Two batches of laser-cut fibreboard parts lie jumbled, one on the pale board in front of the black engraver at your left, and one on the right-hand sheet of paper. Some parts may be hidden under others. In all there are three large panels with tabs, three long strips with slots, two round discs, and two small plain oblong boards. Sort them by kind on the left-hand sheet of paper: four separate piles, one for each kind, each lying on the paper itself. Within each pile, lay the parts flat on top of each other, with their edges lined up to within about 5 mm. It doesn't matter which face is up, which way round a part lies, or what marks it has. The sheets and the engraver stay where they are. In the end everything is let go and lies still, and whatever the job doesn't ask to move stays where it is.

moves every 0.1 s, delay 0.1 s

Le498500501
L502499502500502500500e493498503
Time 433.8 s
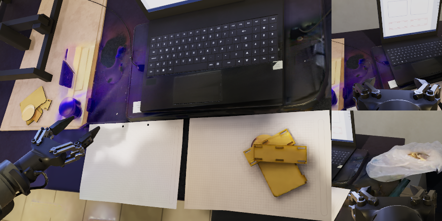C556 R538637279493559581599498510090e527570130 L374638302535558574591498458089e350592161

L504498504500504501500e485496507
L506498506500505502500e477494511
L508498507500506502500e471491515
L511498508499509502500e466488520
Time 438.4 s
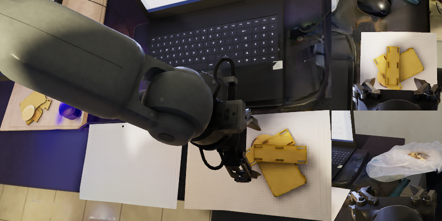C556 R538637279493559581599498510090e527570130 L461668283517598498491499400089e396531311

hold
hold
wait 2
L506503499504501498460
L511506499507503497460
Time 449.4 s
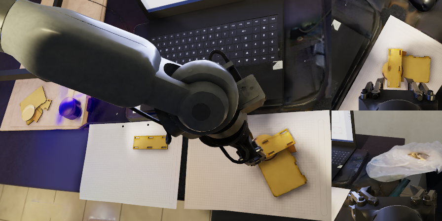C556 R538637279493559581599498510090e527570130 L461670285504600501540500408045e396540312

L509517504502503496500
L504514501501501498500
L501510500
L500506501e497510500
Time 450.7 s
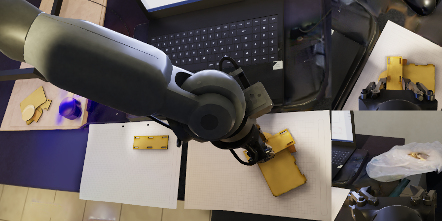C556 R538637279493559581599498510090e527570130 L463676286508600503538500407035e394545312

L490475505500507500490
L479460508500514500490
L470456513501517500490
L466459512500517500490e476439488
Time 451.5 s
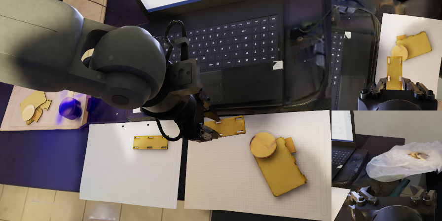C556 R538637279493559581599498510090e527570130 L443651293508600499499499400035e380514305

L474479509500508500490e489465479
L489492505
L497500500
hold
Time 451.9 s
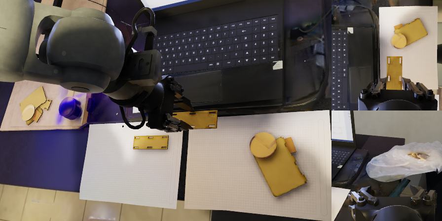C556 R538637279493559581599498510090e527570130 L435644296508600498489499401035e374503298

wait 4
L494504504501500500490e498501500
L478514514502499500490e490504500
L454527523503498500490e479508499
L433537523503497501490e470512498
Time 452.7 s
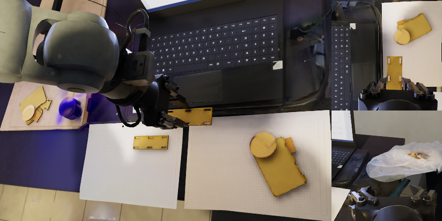C556 R538637279493559581599498510090e527570130 L427649302509600502489503401035e369504298

L418542512501497501490e465514496
L413542498499499501490e465515494
L417538484497500502490e468515493
L433530477496500502490e475513494
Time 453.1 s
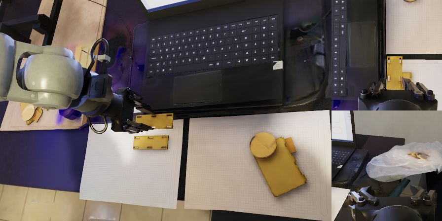C556 R538637279493559581599498510090e527570130 L395665303509600502489503401035e357509296

L458519481496499501490e485509496
L482508492e494504499
L496502500
hold
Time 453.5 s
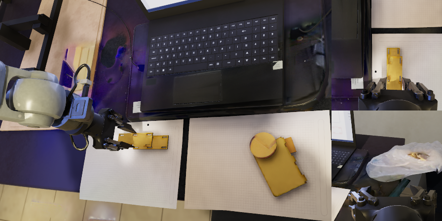C556 R538637279493559581599498510090e527570130 L384669298508600498490499401035e352512295

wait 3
L507506500
L515512500
L516514500
L513515500
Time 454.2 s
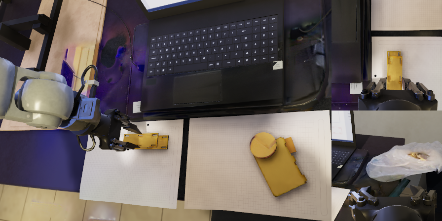C556 R538637279493559581599498510090e527570130 L388673298508600498490499401035e354516297

L506513500
L503510500
L501506502
L501503502
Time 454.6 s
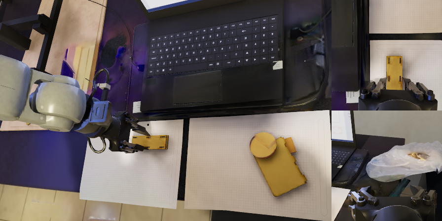C556 R538637279493559581599498510090e527570130 L389677298508600498490499401035e355520300

L501501501501500500514
L501500501501500500511
L501500499500500500509
hold
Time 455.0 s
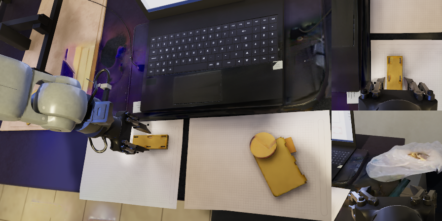C556 R538637279493559581599498510090e527570130 L389678298508600499490500401045e355520300

hold
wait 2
L500494500
L500490500
L506480500500507500521
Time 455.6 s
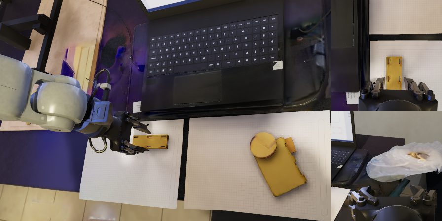C556 R538637279493559581599498510090e527570130 L390676298508600499490500401045e356518300

L511473498500514500521
L520472499500517500515
L522475498500517500500
L516485499500511499500
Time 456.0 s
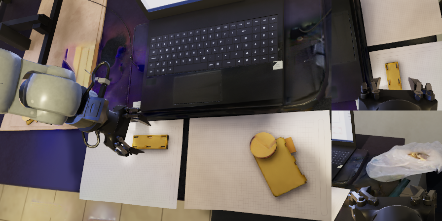C556 R538637279493559581599498510090e527570130 L395667297507600497471499404066e360511298

L505494500500503499500
hold
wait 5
L505502502500503501500e504503503
L518505505500509502500e514509510
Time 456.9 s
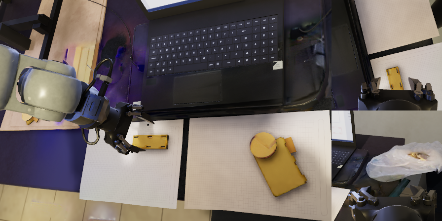C556 R538637279493559581599498510090e527570130 L398664297508600496465499406066e364508298

L539509508500515503500e526518518
L560513509500520502500e536528523
L580514504500522500500e542537524
L593511496500521499500e545542522
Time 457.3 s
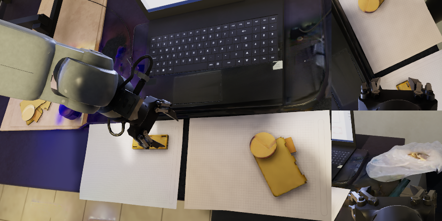C556 R538637279493559581599498510090e527570130 L419669299502600494442497419066e376518305

L599507487500518497500e545544518
L594502481500514495500e540542513
L577499480499509495500e531534507
L550498485499505496500e520522504
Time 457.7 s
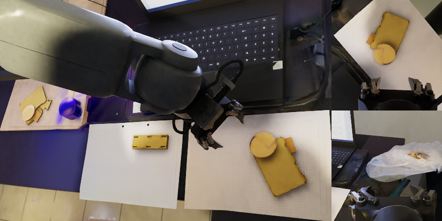C556 R538637279493559581599498510090e527570130 L454670293505600493426499433066e390532311

L522499495e508510501
L506500499
hold
hold
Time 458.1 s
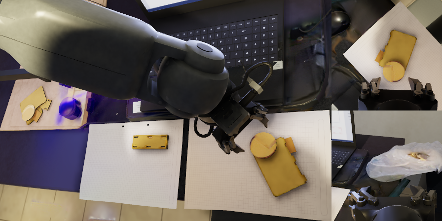C556 R538637279493559581599498510090e527570130 L459670291506600493425500434066e394536312

hold
hold
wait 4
L502505498499501500500
L503511496499503501500
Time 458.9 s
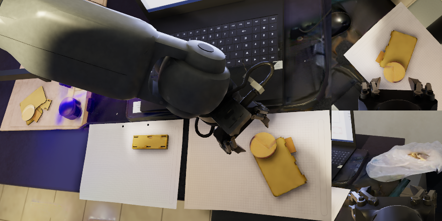C556 R538637279493559581599498510090e527570130 L460670291507600493425500434066e395537312

L502515496499504501500
L501515497499503501500
L500513499
L500511499
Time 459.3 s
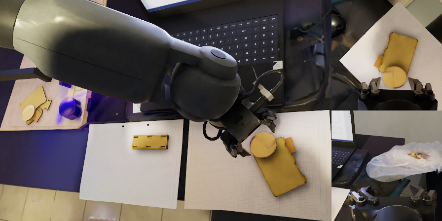C556 R538637279493559581599498510090e527570130 L461676289505599491422498437066e397540312

L499507500e495511501
L499504501e493510501
L499501500500500500480
L500500501500500500480
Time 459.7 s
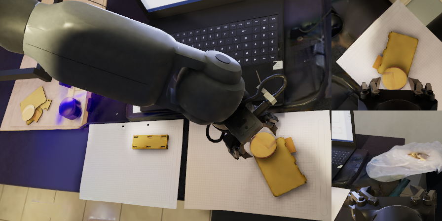C556 R538637279493559581599498510090e527570130 L461678289505600491422498438061e397543312

L499500500500500500485
L499500500500500500491
L499500500500500500491
L500500500500500500491
L500496500
L500492500
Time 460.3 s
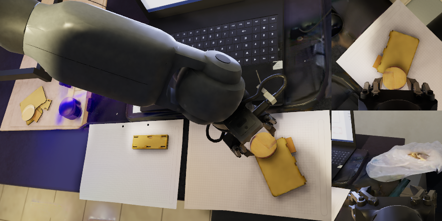C556 R538637279493559581599498510090e527570130 L461677289505600491422498438055e395542312

L492477500500493500490
L484465500500485500490
L476461499501483499490
L472464496500484499490
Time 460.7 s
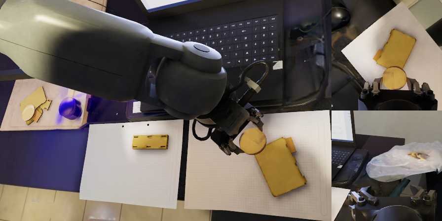C556 R538637279493559581599498510090e527570130 L455666290506600493434499425055e387535311

L467467496500484500490
L464470500501484501490e478450484
L476483500501491501490e487469489
L490495500
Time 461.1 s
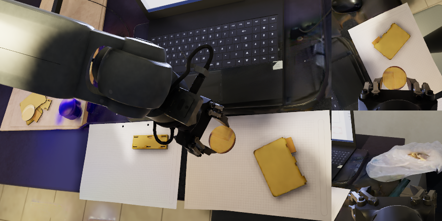C556 R538637279493559581599498510090e527570130 L443655289508600495450499413055e378522308

L498500498
hold
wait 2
L495503501e498499499
L482509503500498500490e493497498
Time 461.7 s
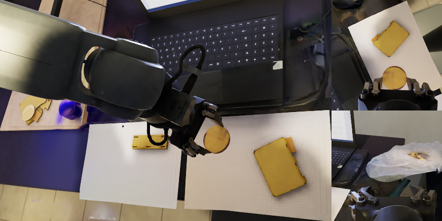C556 R538637279493559581599498510090e527570130 L443655289508600495450499413055e376520307

L464516505501495501490e486495496
L448521503501492502490e481493494
L437523497500490501490e477492492
L429523492499488501490e474492490
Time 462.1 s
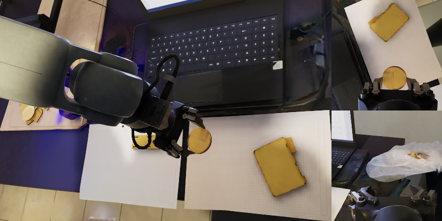C556 R538637279493559581599498510090e527570130 L428662291508600497457501410055e372518305

L427520486499486501490e473492489
L431515482499486501490e475493488
L438511478499485501490e477494488
L449507478499486500490e480495490
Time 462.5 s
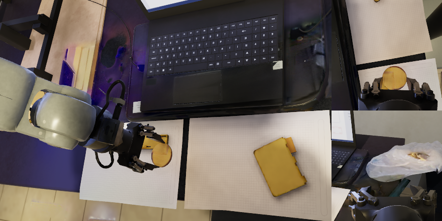C556 R538637279493559581599498510090e527570130 L401669286509600498476500403055e362515301

L462504480499489500490e484496491
L477501487500493500490e491497494
L491500494e496499498
L498500498
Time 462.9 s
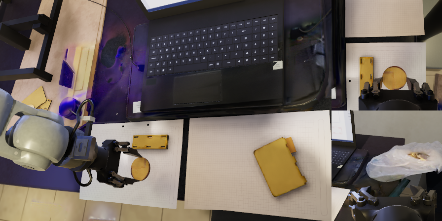C556 R538637279493559581599498510090e527570130 L388670279509600499489500401055e356514298

hold
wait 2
L501506500
L501512500
L501515501
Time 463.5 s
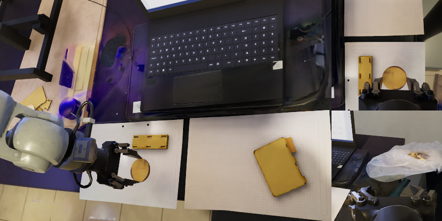C556 R538637279493559581599498510090e527570130 L388672279510600499489500401055e356516299

L501515501
L502513501
L501511501
L501507501
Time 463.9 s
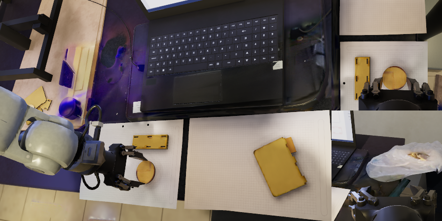C556 R538637279493559581599498510090e527570130 L388677279510600499489500401055e356521301

L501504501
L501501501500501500514
L500501501500501500511
L500500501500500500508
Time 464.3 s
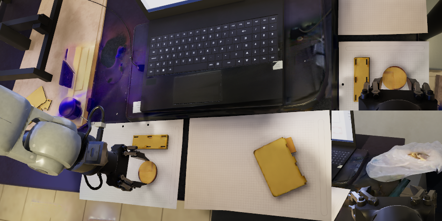C556 R538637279493559581599498510090e527570130 L388678279510600499489500401061e357523302

hold
hold
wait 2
L500495501
L499490501
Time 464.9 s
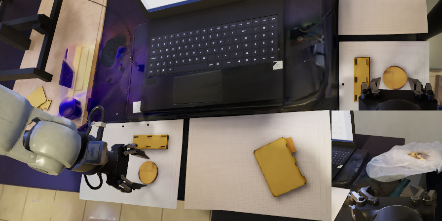C556 R538637279493559581599498510090e527570130 L388678280510600499489500401065e358521301

L506481499500508500517
L513474498499515500517
L520472500500517500513
L525474501501517500500
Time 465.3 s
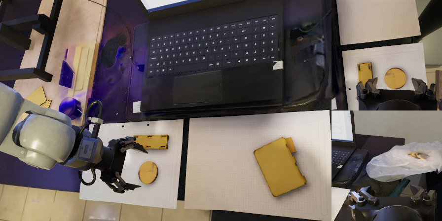C556 R538637279493559581599498510090e527570130 L392669280509600497473500404082e362513300

L516485499500511500500
L506495499500504500500
L500500498
hold
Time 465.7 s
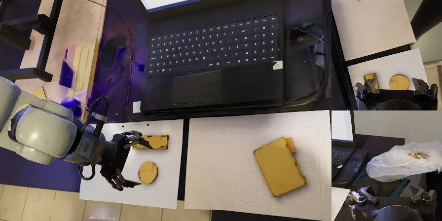C556 R538637279493559581599498510090e527570130 L396665281508600497464500407082e367508299

L501500498
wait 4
L503501500499502500500e500501501
L511504500498507499500e504506504
L522508503497514499500e511512509
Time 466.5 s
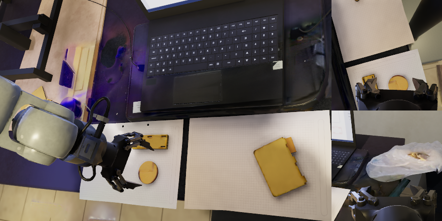C556 R538637279493559581599498510090e527570130 L398666280509600495462499408082e368509300

L533511504497520500500e517519514
L544514506497524500500e521526516
L554514506497526499500e524531517
L561513508499526499500e526535517
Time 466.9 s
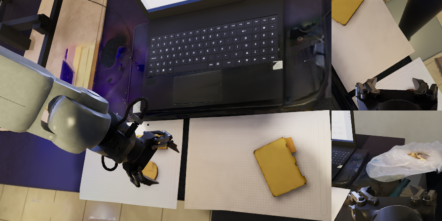C556 R538637279493559581599498510090e527570130 L414671280505599487432493427082e376519306

L568510508500525499500e527539515
L573507507501522498500e527541513
L575503508503518497500e526541510
L571498507503514497500e524539507
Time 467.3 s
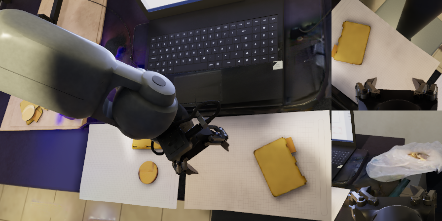C556 R538637279493559581599498510090e527570130 L442674283501599487412495453082e386534311

L565494505503510497500e521536504
L555493505503506498500e518531502
L542493502502503498500e514524501
L525495502e508514500
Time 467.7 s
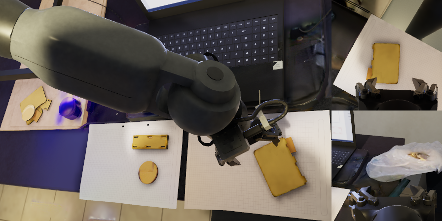C556 R538637279493559581599498510090e527570130 L464671283503600491407499463082e393546312

L510498502e502505500
L502500503
L500500502
L500500502
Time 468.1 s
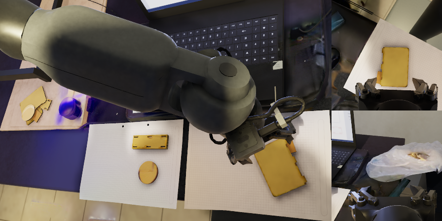C556 R538637279493559581599498510090e527570130 L466670284503600491407499462082e395548312

hold
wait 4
L502506493499502499500
L505512485499503499500
L504517483498503500500
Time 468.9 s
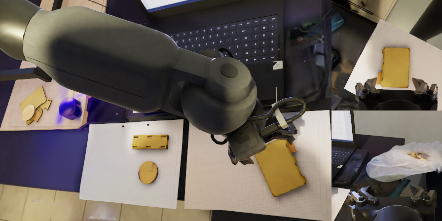C556 R538637279493559581599498510090e527570130 L467672281504599490407500464082e396550312

L503518487498503500500
L501515495e500516499
L500511498e497514499
L500506499
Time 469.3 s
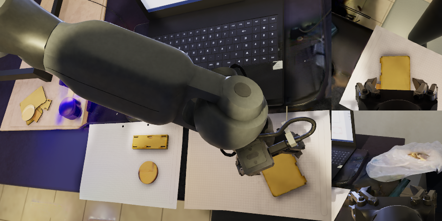C556 R538637279493559581599498510090e527570130 L468678278504599488405500468082e398555312

L499503501
L499501501500500500480
L499501501500500500480
L499501501500499500485
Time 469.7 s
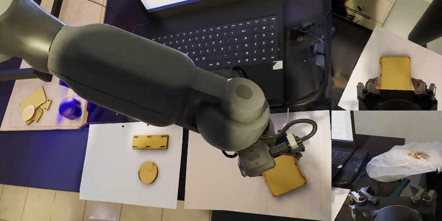C556 R538637279493559581599498510090e527570130 L469679278504599488405500468072e398557312

L499501501500499500492
L499501501500500500492
L499500501500500500491
L499496500
L499492500
L490476503499493500490
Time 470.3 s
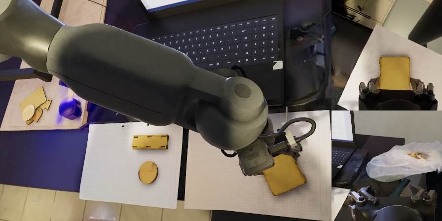C556 R538637279493559581599498510090e527570130 L468678278504599488406500467071e396556312

L481462506499486499490
L473458510499484499490
L470461507499485498490
L467463508499484499490
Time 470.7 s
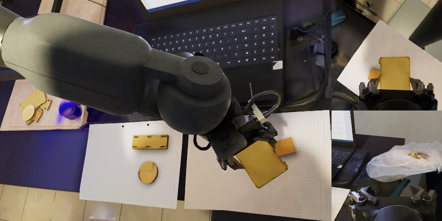C556 R538637279493559581599498510090e527570130 L457663282507599488415500447071e379548311

L466464508499484499490
L466464509499485498490e455461485
L466465510500484498490e459451481
L463466512500484500490
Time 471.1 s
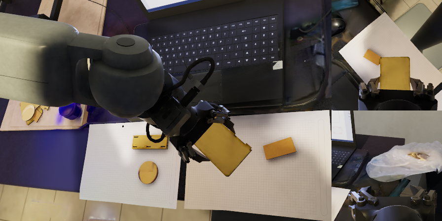C556 R538637279493559581599498510090e527570130 L445651286511599488429500430071e361538307

L462467511499485500490
L478480507500491500490
L493493501e495487493
L499500497
